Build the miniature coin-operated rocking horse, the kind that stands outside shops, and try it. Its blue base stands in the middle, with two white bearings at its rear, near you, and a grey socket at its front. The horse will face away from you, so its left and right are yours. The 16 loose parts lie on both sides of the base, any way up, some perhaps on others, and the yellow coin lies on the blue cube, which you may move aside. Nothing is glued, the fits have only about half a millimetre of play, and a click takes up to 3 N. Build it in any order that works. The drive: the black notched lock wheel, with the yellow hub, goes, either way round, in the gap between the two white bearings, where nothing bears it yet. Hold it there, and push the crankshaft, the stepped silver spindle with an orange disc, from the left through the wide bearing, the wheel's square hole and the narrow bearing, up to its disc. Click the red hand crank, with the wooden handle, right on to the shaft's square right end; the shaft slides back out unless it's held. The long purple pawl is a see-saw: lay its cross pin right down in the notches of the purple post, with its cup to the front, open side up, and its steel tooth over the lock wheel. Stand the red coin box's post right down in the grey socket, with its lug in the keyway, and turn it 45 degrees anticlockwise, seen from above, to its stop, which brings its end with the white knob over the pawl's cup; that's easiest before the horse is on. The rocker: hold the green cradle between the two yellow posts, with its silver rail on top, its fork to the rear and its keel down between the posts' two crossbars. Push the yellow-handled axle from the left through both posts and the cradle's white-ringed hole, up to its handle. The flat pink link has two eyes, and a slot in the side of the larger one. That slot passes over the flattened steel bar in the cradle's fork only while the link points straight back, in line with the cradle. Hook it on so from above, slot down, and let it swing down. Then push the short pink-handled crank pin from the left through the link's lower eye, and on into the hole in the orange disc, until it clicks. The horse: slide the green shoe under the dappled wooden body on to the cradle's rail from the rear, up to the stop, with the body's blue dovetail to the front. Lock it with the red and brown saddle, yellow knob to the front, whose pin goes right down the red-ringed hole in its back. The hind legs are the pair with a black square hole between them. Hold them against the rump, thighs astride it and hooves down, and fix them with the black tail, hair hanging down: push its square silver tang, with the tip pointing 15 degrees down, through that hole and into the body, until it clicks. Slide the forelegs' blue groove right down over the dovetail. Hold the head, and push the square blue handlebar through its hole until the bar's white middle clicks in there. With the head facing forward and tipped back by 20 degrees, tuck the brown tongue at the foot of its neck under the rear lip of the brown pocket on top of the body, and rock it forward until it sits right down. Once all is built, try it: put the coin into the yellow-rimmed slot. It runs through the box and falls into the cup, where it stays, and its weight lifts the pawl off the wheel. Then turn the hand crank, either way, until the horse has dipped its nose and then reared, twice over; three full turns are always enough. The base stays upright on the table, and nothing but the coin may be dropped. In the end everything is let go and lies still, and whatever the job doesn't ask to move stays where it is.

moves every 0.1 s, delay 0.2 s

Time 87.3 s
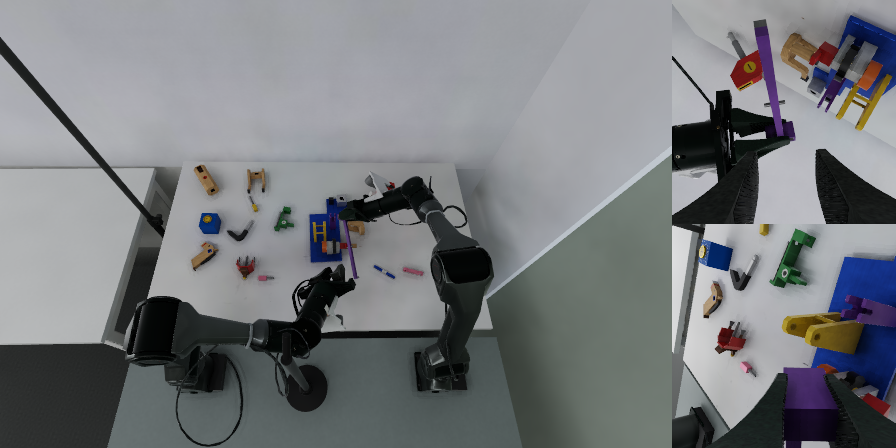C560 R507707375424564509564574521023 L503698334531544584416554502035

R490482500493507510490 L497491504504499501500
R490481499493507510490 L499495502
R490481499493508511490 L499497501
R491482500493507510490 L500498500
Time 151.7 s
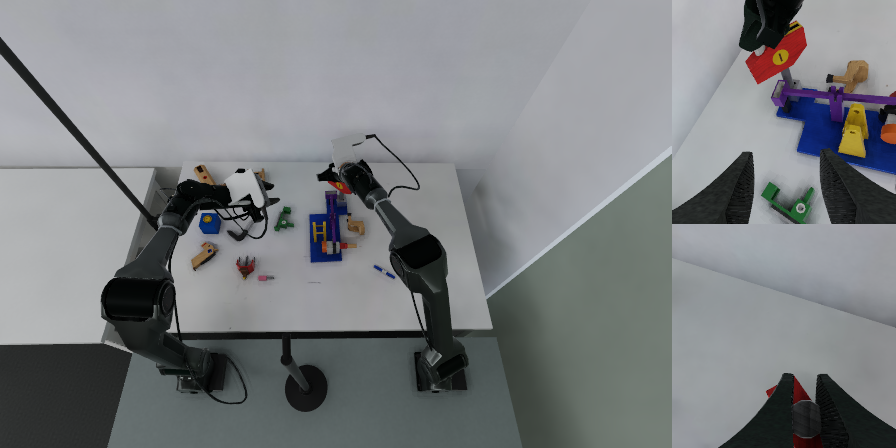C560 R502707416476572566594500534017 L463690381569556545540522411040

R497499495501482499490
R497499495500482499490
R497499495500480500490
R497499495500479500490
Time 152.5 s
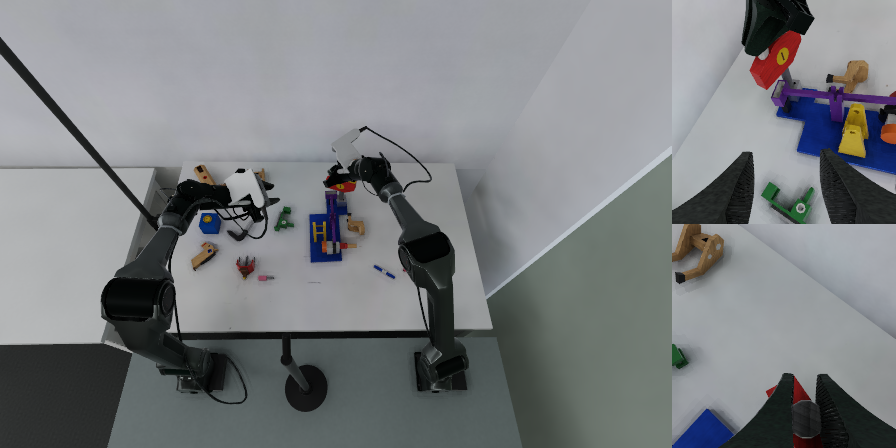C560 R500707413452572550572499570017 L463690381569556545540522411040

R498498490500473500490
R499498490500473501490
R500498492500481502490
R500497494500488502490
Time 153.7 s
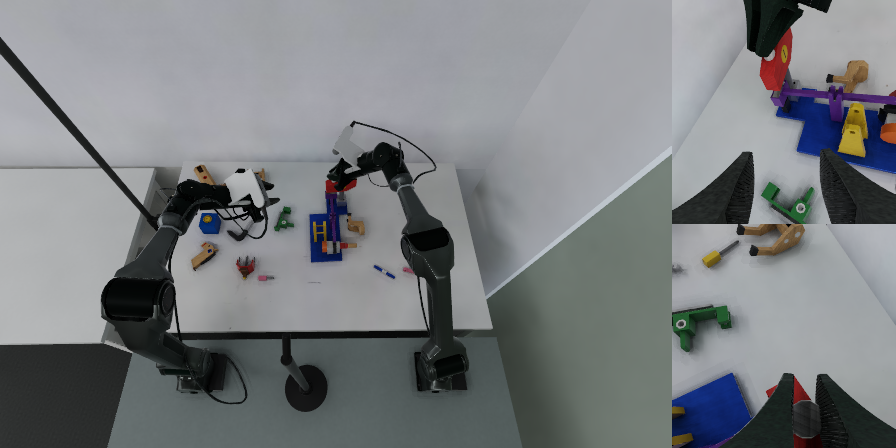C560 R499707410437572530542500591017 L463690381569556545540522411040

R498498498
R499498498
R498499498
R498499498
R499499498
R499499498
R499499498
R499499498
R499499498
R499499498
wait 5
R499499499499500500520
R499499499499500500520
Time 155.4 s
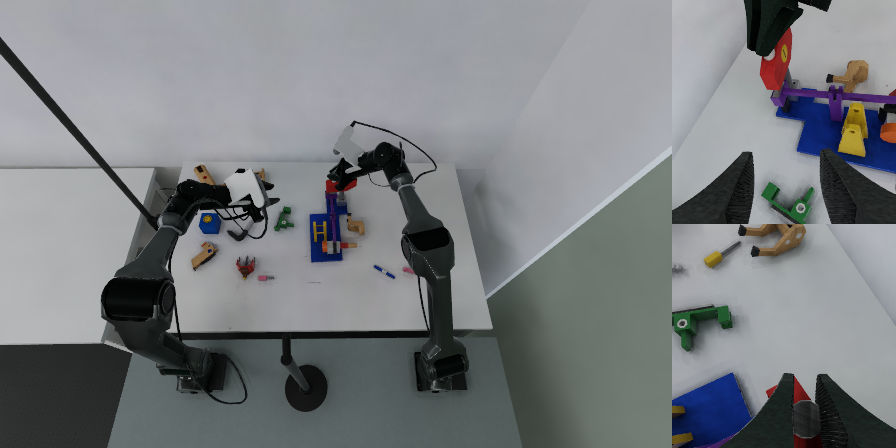C560 R500707410436571529542500591017 L463690381569556545540522411040

R499499499499500500515
R499502500497502501500
R499505500497503501500
R499506500497503501500
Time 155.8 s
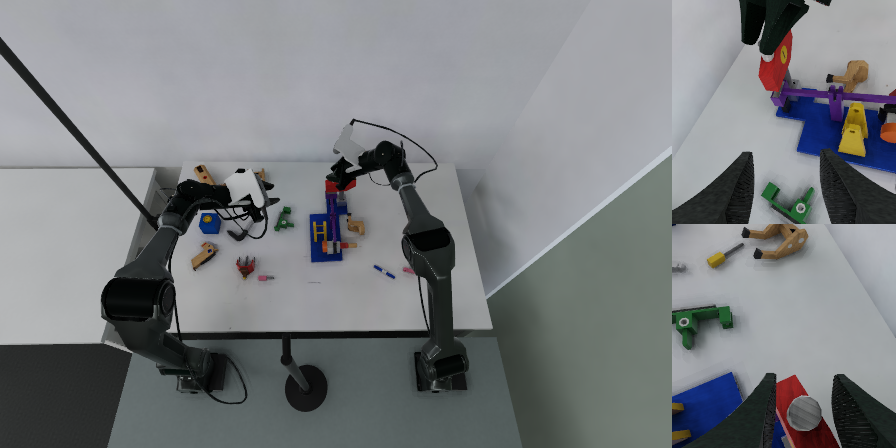C560 R500705409436571530539497592034 L463690381569556545540522411040

R499506500497502501500
R499504501
R499503501
R499503501
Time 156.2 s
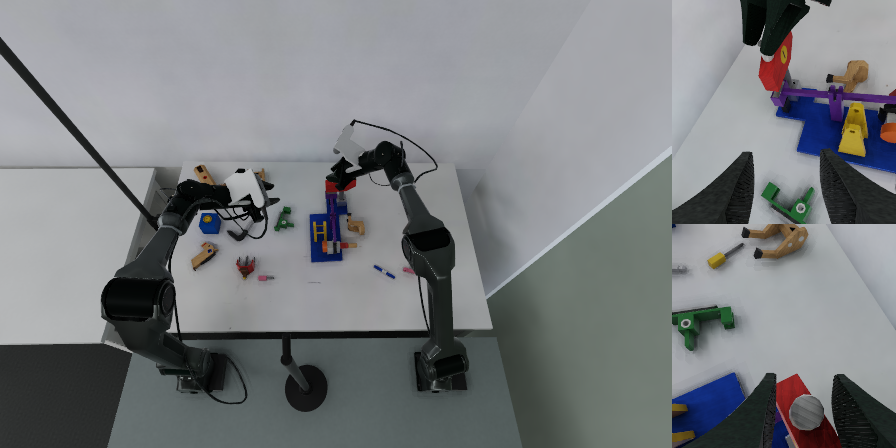C560 R500705409436571529541499591034 L463690381569556545540522411040

R499502501
hold
hold
hold
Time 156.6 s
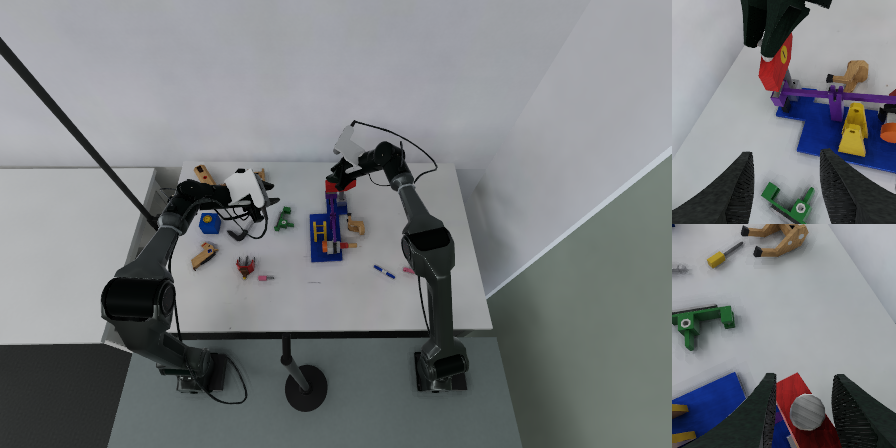C560 R500706409436571529541500591034 L463690381569556545540522411040

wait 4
R506493497 L500507501494496502500
R512486494 L500513503488492504500
R519481492 L499517505485487505500
R523477490 L499517506485486506500
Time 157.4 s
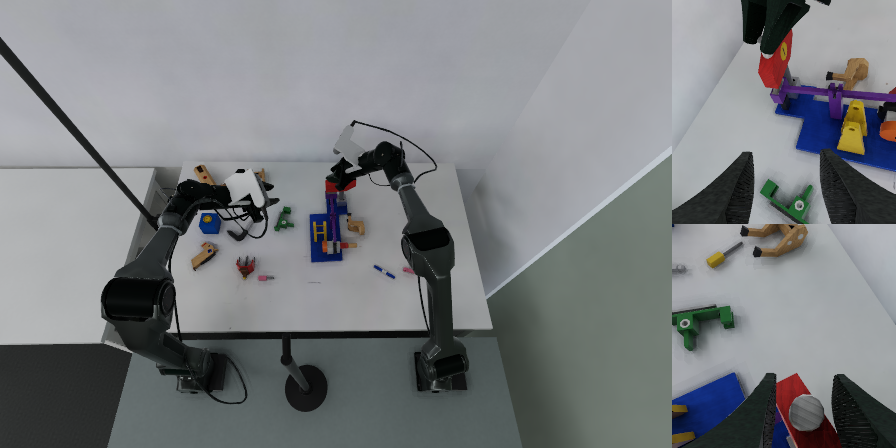C560 R500705409436571529542500591034 L462692381567560544542518411040

R524475483499500498500 L497517508486484506500
R524475477498499497500 L496517510487483507500
R517480466497499493500 L496517511489484507500
R513486459496498490500 L496516511491485506500
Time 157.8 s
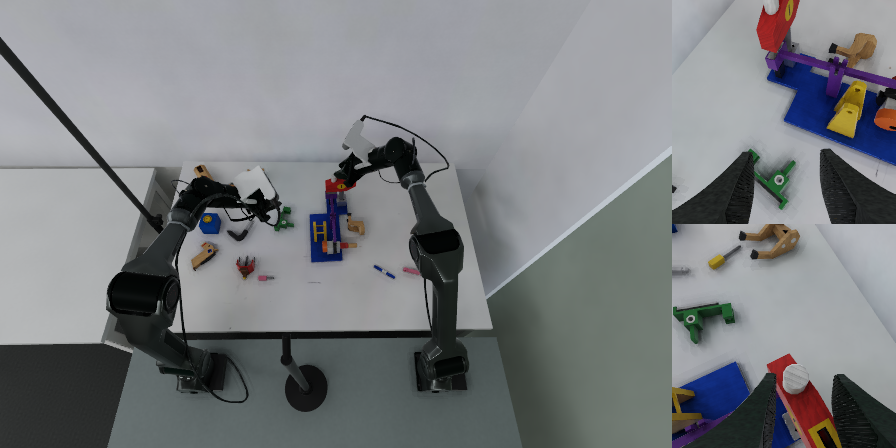C560 R507697406437571531543499590034 L462698382556572541555505416040

R508492457496499489500 L496513511494487505500
R504494455497498489500 L495513511495487506500
R501495454498498489500 L495512512496487506500
R501495457499498489500 L495512512496488506500
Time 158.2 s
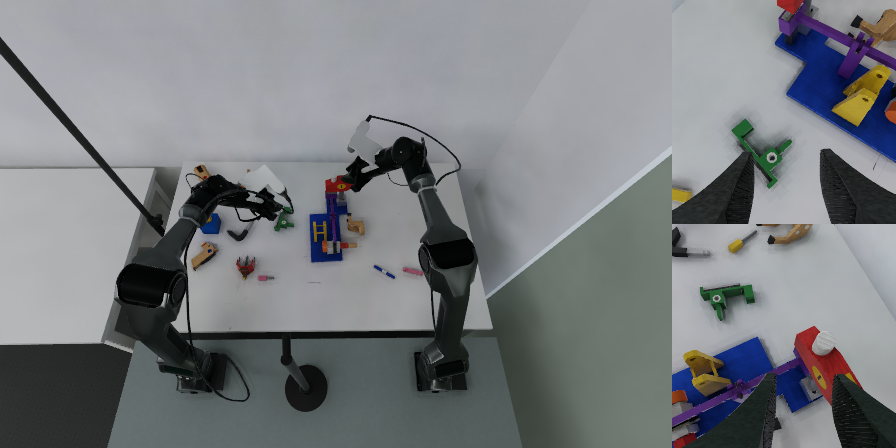C560 R510690394443577529542496591034 L462705383545581538566498425040

R501494458501498490500 L495511512497487506500
R502494459503498490500 L495511512497487506500
R502496461504498490500 L495509512498487505500
R503496463505498490500 L495509513499486505500
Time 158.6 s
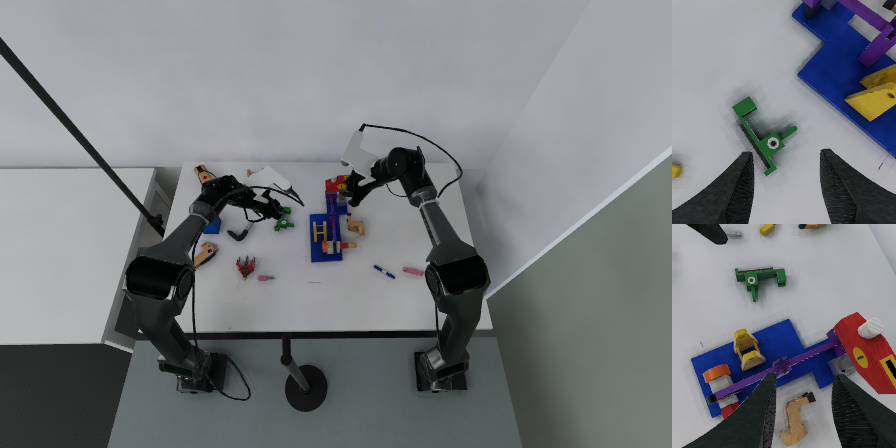C560 R509684379450581529538491592034 L461711384536587534576495435040

R505497464506498490500 L495509513499484505500
R506501471505499491500 L495506513500486505500
R507503475505499491500 L495507514501485505500
R508505477506499491500 L494508514501483505500
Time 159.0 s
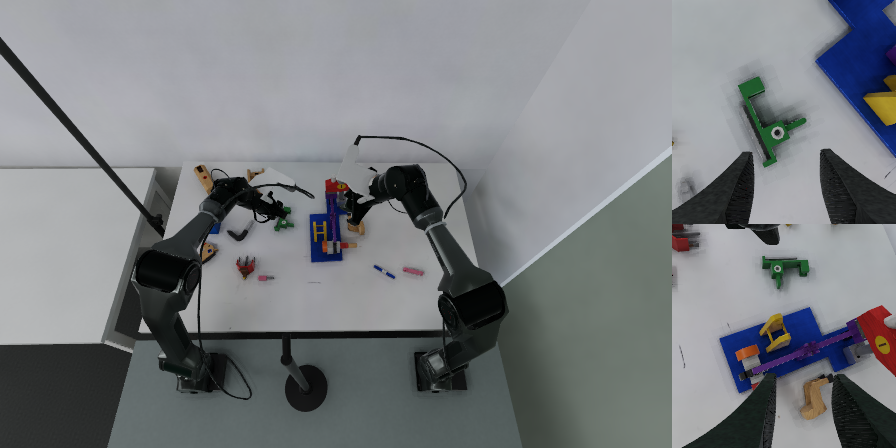C560 R509679365454583533534481592034 L460717385527591532585493448040

R507508486504500493500 L495503513502487505500
R507509492503500494500 L495504515503486505500
R506510495503500494500 L495505516503485505500
R505512499502500494500 L496508516503485505500
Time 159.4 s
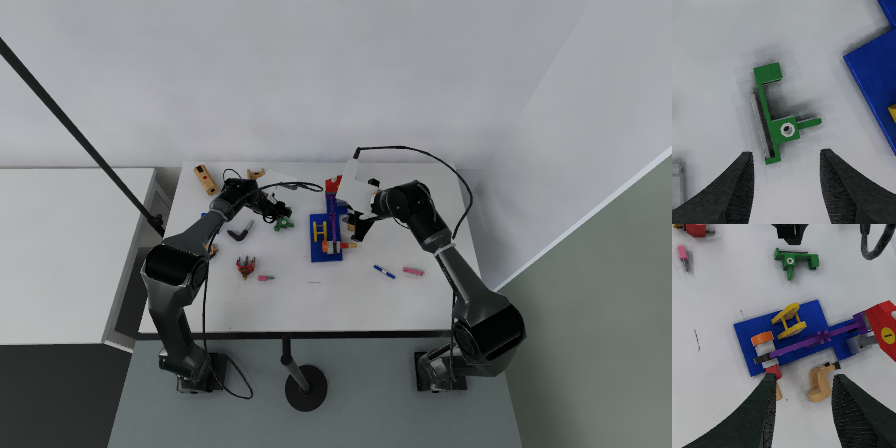C560 R510676356457582537531475592034 L460722386518594530593494464040

R504512504501501494500 L496507516505489504500
R503514509500501495500 L497503516506493504500
R503514510500501495500 L497499516507496504500
R503514510500501495500 L498497515507498504500
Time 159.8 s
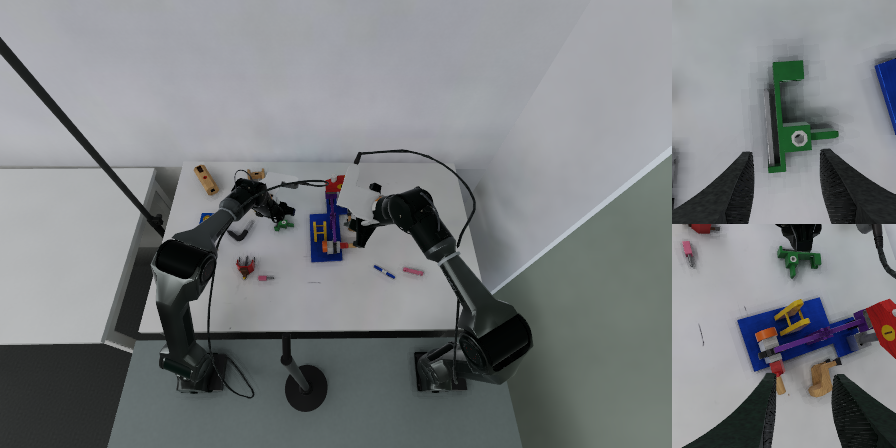C560 R511676353458582538531473591034 L459728388511595529598495480040

R503514510500501495500 L498496515508500504500
R502514508500501496500 L498495515508501503500
R501511506 L498495515508502503500
R500506503 L498495514508502503500
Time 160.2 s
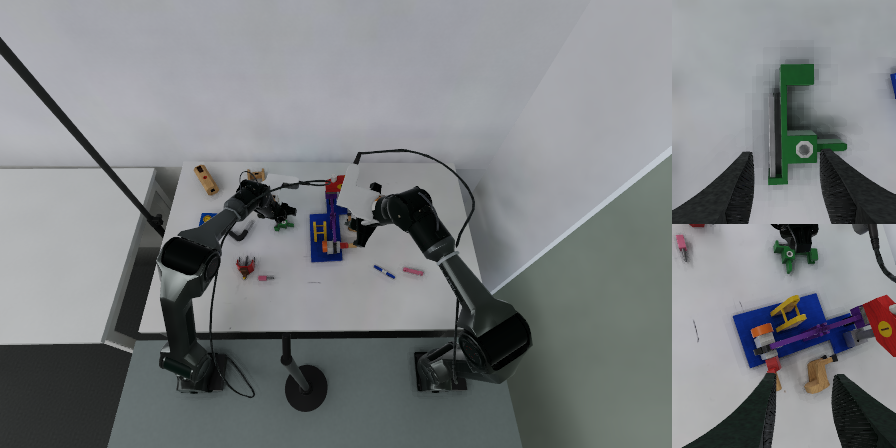C560 R512678355460583539530472591034 L460731389509595528599496484040

R500502502 L498492513508502503500
L498489512508502503500
L497488511508502503500
L497488511508503503500
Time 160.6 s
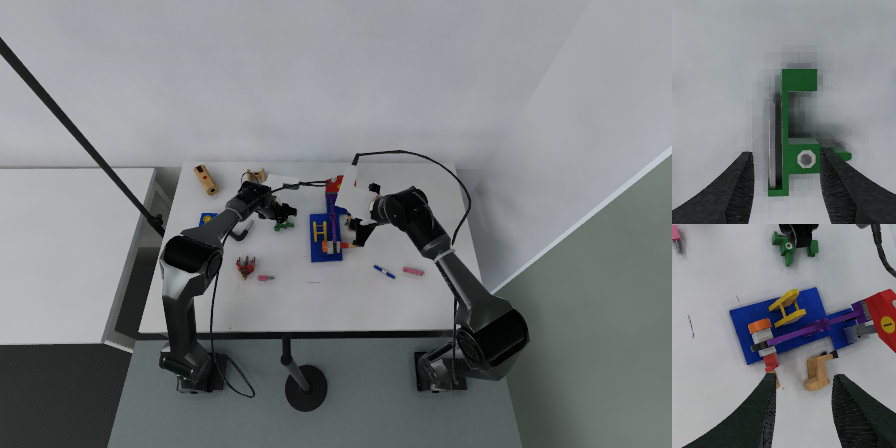C560 R512679356462584539530472591034 L460732389509595529599496484040

L498488511508503503500
L498488510507503503500
L498489508506502503500
L499491506504502502500
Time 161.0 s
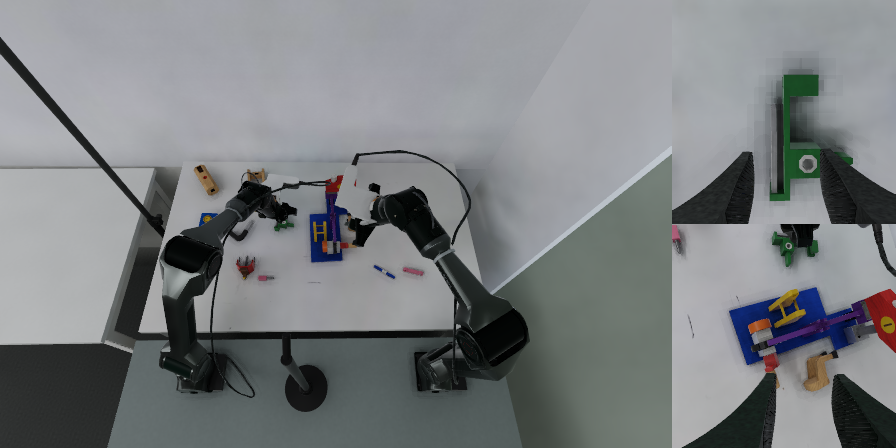C560 R512679356462584539530472591034 L459732391508595531599498483040

L500492504503501501500
L500493503
L501495502
L501497501
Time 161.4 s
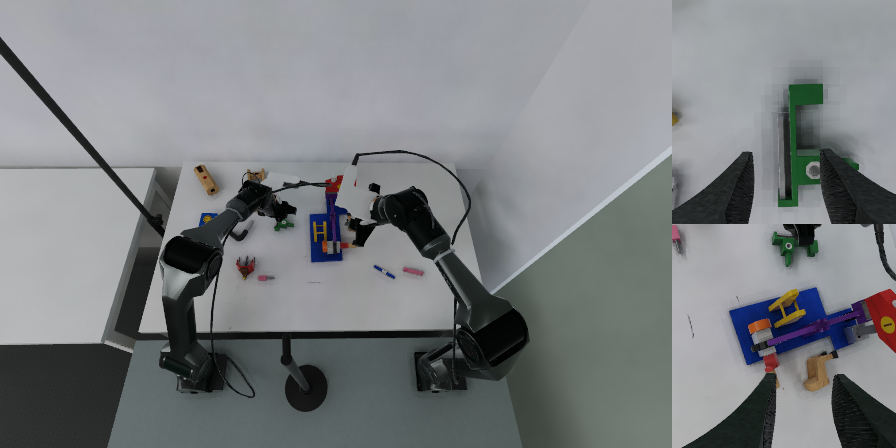C560 R512679356462584539530472591034 L459731392506594534598500482040

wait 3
L500510504
L501518507
L502521509500500499500
L501524507
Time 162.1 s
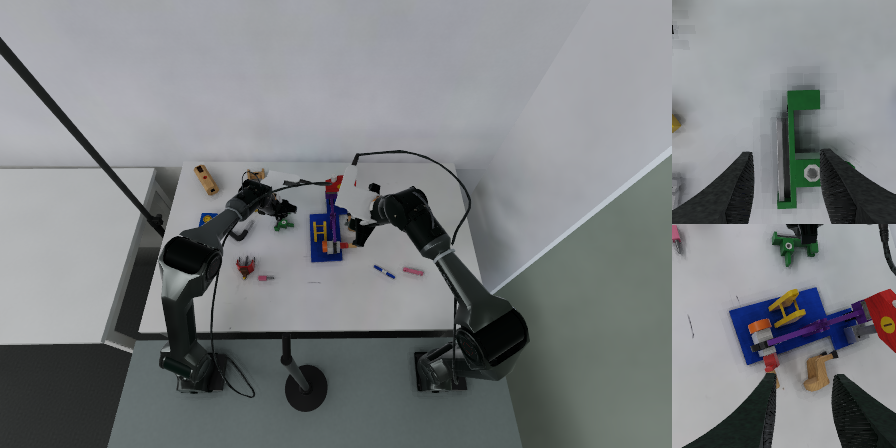C560 R512679356462584539530472591034 L460730393507593535598500481040

L501522506
L501519505
L501516504
L500515504
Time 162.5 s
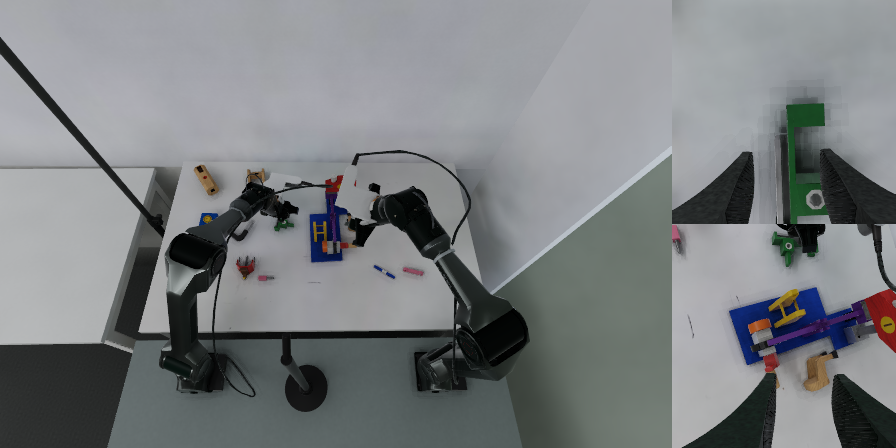C560 R512679356462584539530472591034 L460736395507593535598500481040

L500514504
L500514504
L500514503
L500511502
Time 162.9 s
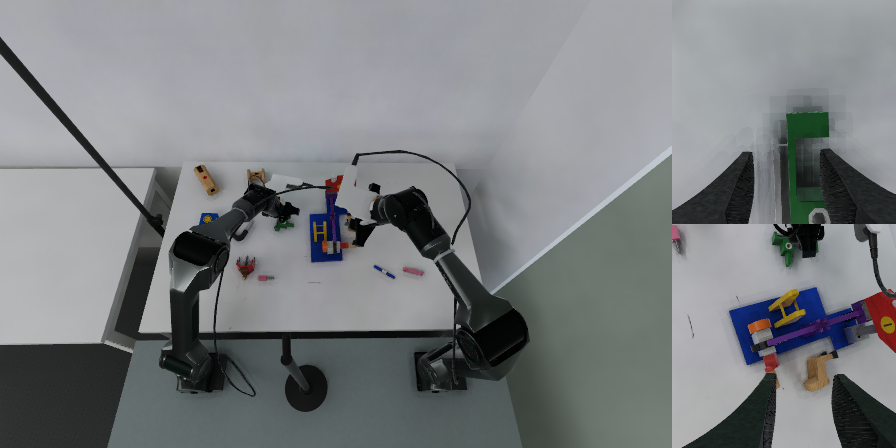C560 R512679356462584539530472591034 L460739396507593535598500481040

L500508501
L500506500
L499506500
L500506500
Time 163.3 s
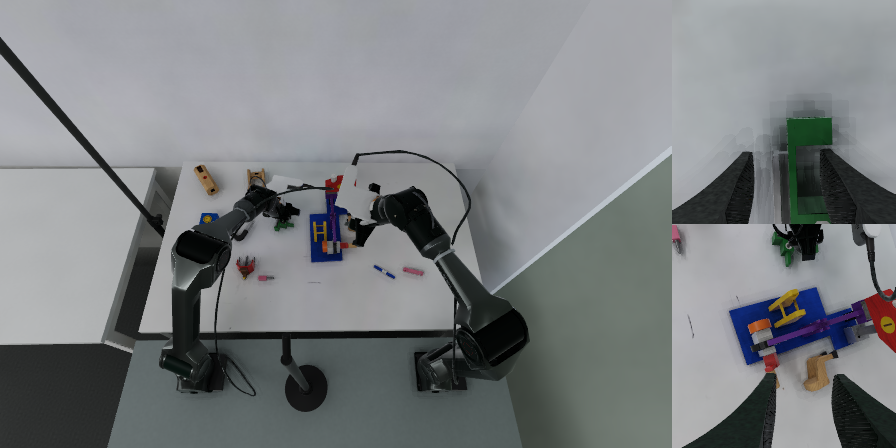C560 R512679356462584539530472591034 L461740397507593535598500481040

L499505500
L499503500
hold
hold
hold
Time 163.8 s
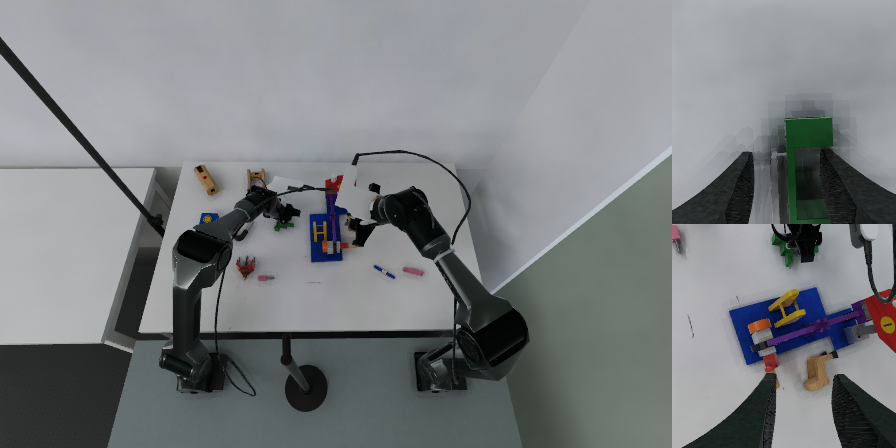C560 R512679356462584539530472591034 L461742396507594535598500481040

L499500500501500500460
L499500500501500500460
L499500500500500500475
L499501498499500501489
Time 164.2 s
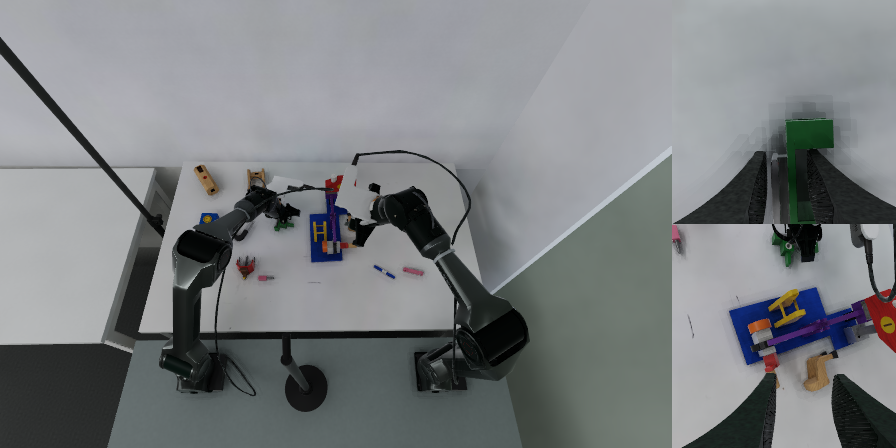C560 R512679356462584539530472591034 L461742397508593535598499481012

L499501498499500501489
L499501498499500500489
L499501498
L499501498
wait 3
R499501495504495496514 L500489499
R498503490508489492514 L500478499
R497504486510485489507 L500467498503502502490
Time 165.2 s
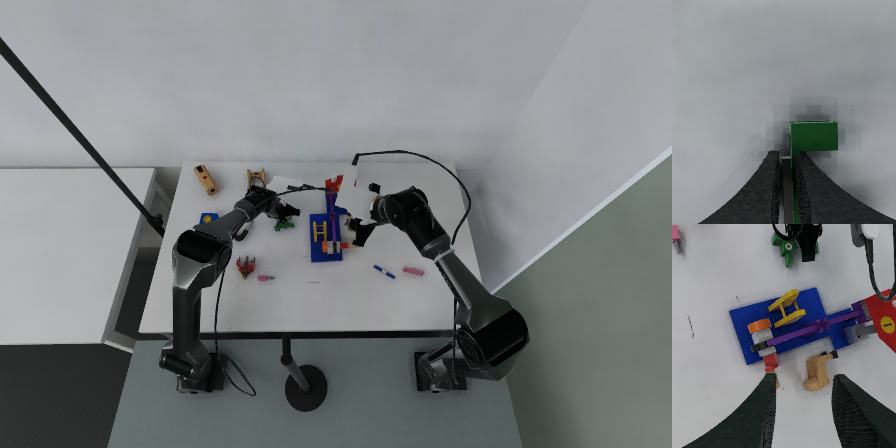C560 R512679356462584539530471591041 L461742397508593535598499481012

R497503484512483488500 L502457499507505503490
R497502485512483488500 L504461499513510505490
R498502486513483487500 L505471495516515507490
R499501487513483487500 L509481492518518508490
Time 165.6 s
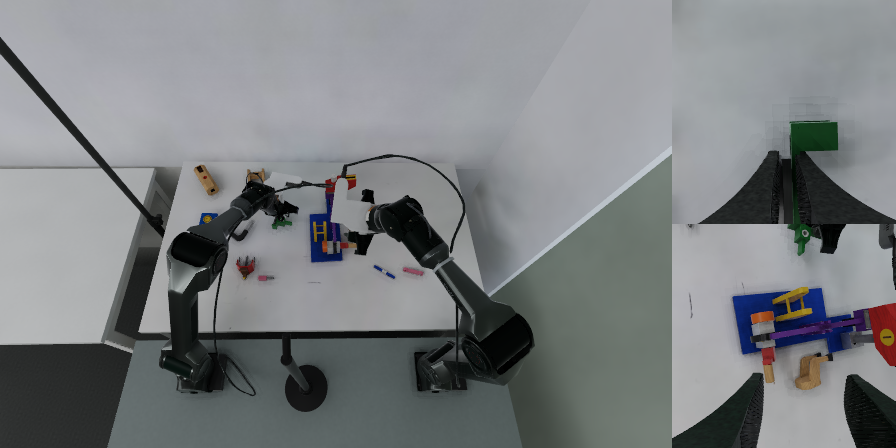C560 R511681351465584542509458591048 L459732395506593537598502478012

R499502487513483487500 L512483492519520508490
R499501488513483488500 L514481494520521506490
R499501489513483488500 L516480494520521505490
R499501490513483488500 L517479495520522505490
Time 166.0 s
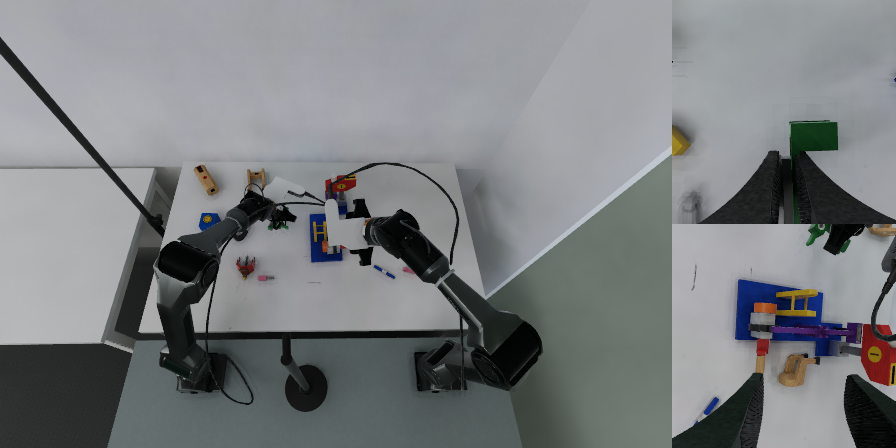C560 R510682346467582546486448584048 L460729390507587549591515461012

R499501490514483488500 L519479495519522504490
R499501490514483487500 L520479495519523504490
R499501491514483487500 L521478495519523504490
R499501491514482487500 L522478494519523503490
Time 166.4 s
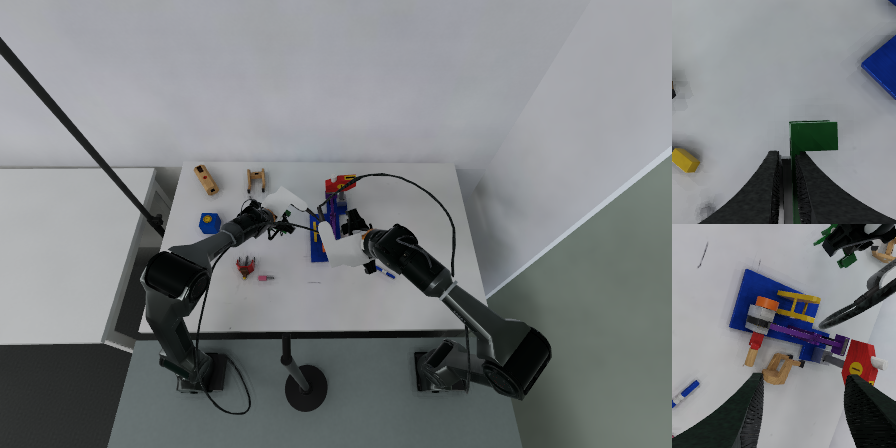C560 R510682342467580550464440572048 L462726386514579560579528446012

R499500492515482488500 L523477493519523503490
R498500492515482488500 L524476492518523502490
R498500492515483488500 L524476492518523502490
R498500493515483488500 L524476491519523502490
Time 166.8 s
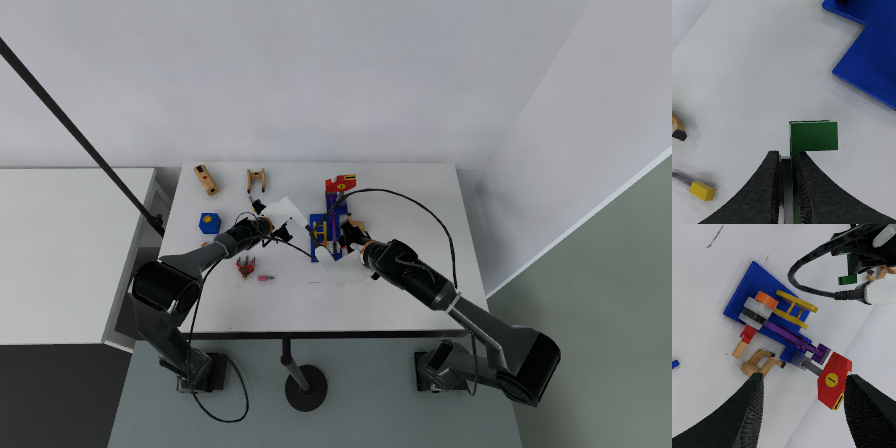C560 R510683338466577554445437554048 L464721383524570568563541435012

R498500493516482487500 L524475490519523502490
R497500493516482487500 L525474488519522501490
R497499493516482487500 L526473487519522499490
R497499494517482488500 L527472484519523500490
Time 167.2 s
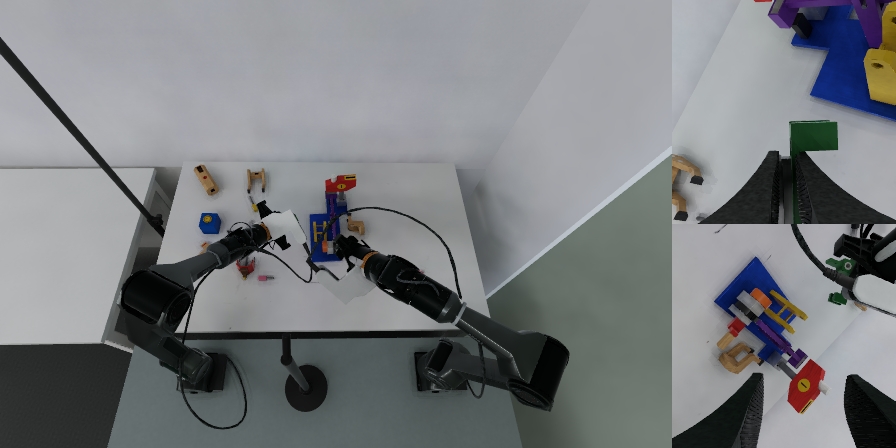C560 R509683334463573558429437533048 L469716378537560571544555429012

R496499494517482488500 L527472483519523499490
R496500494517482488500 L526470481518522499490
R496499493517482488500 L526470480518522498490
R495499493518482488500 L525470478518522498490
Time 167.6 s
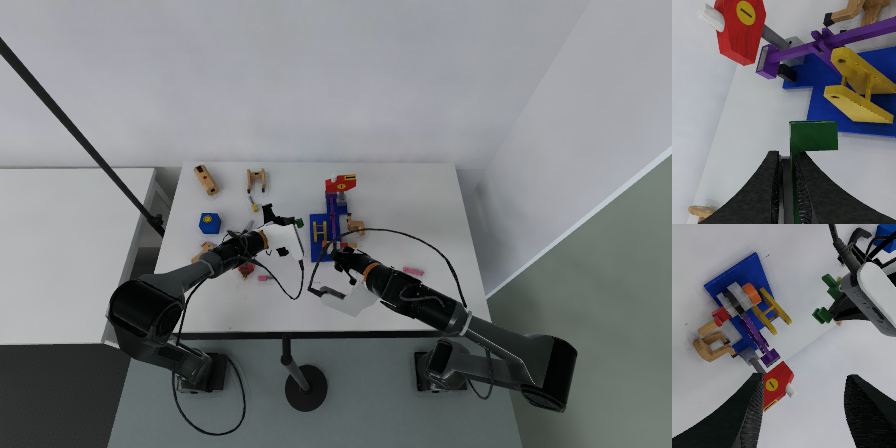C560 R508682331458568560419442510048 L474710372552550569525568432012

R495499493518482488500 L525471476518522498490
R495500493519482488500 L524472474518521497490
R494500493519482488500 L524472472518521497490
R494500493519482488500 L522472470517521497490
